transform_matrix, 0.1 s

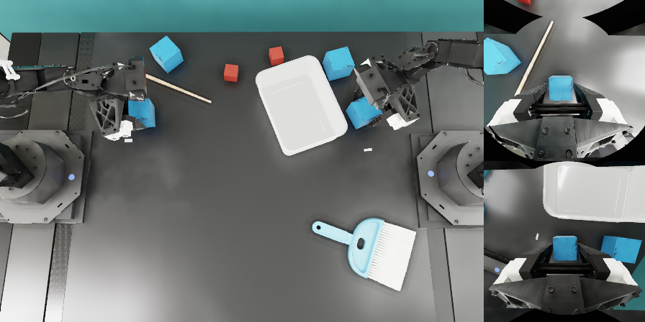R 144 -251 32, -17 38 -91, 91 41 0, 59. L 141 242 33, 4 -41 -91, -99 -11 0, 59. Camera -161 0 815, 24 2 -97, 1 -100 -2
right matrix: -0.378 0.910 -0.172 0.144 0.828 0.415 0.378 -0.251 0.415 0.000 -0.910 0.032; gripper: 0.059
left matrix: 0.098 -0.994 0.039 0.141 -0.904 -0.106 -0.413 0.242 0.415 0.005 -0.910 0.033; gripper: 0.059

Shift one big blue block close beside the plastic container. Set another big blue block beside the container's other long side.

right matrix: -0.378 0.910 -0.172 0.144 0.828 0.415 0.378 -0.252 0.415 0.000 -0.910 0.032; gripper: 0.057
left matrix: 0.099 -0.994 0.038 0.141 -0.905 -0.106 -0.413 0.242 0.414 0.006 -0.910 0.032; gripper: 0.057
